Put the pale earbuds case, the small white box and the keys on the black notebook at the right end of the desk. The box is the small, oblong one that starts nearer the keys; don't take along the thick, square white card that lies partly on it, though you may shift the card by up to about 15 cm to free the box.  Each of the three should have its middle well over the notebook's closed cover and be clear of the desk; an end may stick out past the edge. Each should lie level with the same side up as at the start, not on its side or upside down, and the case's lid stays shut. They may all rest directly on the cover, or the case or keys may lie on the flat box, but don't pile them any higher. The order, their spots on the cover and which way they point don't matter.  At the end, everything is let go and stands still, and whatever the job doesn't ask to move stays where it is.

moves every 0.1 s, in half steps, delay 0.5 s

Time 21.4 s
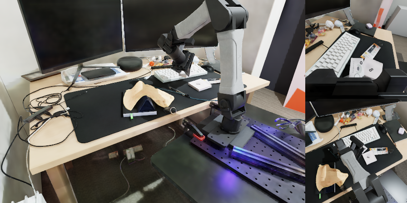C530 R542584473554560559577492437045

R490482510507498505490
R493492505
hold
R497504496
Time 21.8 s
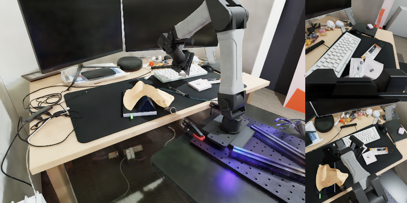C530 R542584474553560560578493438045

R499504496
R499504496
R502504498
R502504498
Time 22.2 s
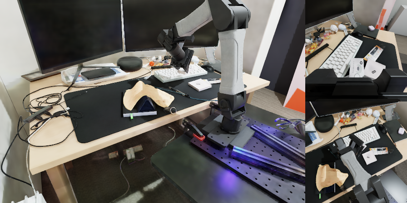C530 R540581476551559563579497438045

R502504498
R502504498
R502504498
R502504498
R521502512
R540502527498498498490
R569500554500494500490
R598500577500492500490
R617500594502488500490
R619496602502484500490
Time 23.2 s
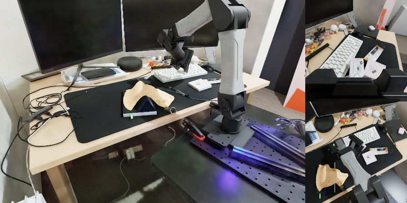C530 R540581475551559563579497439045

R614498609502480498490
R611502613502478498490
R608504620502476498490
R610502618502476500490
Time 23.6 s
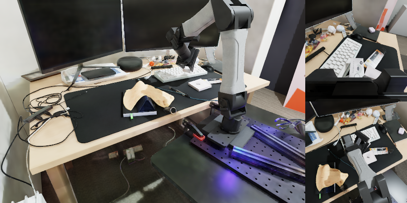C530 R551581483550560562579497439045

R612500617502476498490
R613502613502476498490
R614506609500478498490
R613512603498478498490
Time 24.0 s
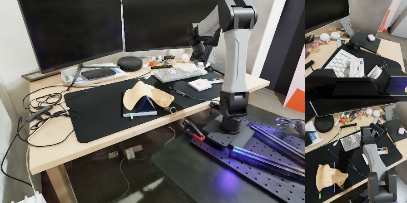C530 R572580498547560564582497442045

R604520588494480499490
R593532572490482500490
R570554550488484500490
R554570537486488503490
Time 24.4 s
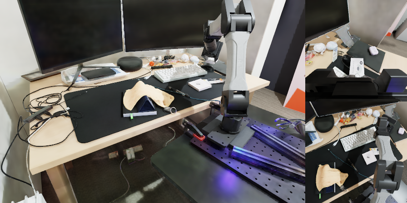C530 R591578517542559569586499449045

R532594520484490503490
R521604514484494503490
R515598503486498503490
R517582503488500502490
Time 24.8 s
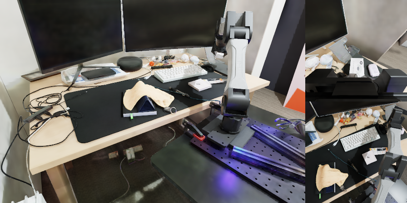C530 R609575534538554575589500455045

R516556501494500501490
R516540501
R518532499
R518538499
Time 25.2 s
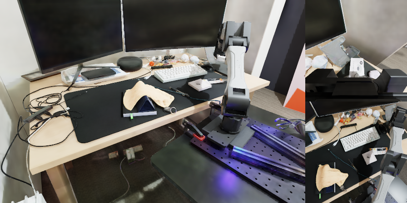C530 R614584539534557575591500459045

R518544497
R517550495
R519550492494504501490
R519546492494504499490
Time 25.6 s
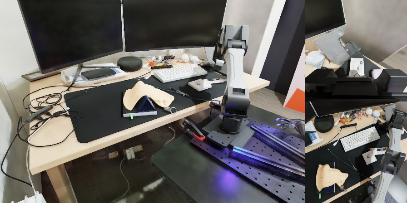C530 R613590540533559574592499460045

R519544492
R517544493
R517542495496502501520
R517542495496502501520
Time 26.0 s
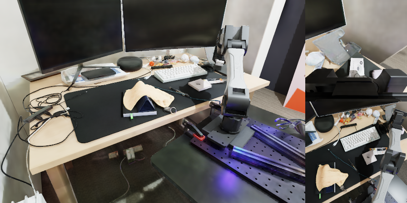C530 R613590540533558574592499460045

R515540493494502501520
R511532492
R505518493
R499504496
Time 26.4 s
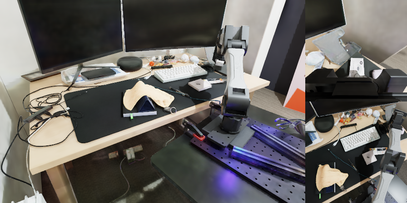C530 R613591540533558574592499460045

R498498498
hold
hold
hold
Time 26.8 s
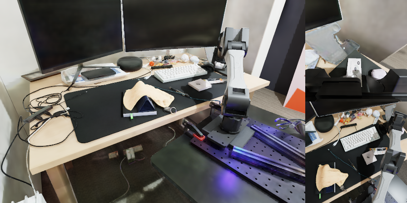C530 R616595540533560573591499459065

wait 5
R498462498502500500500
R498426498
R500392502508500499500
R502358510517500495500
R481366483517496495500
R458378451511490496500
R432388417509482496486
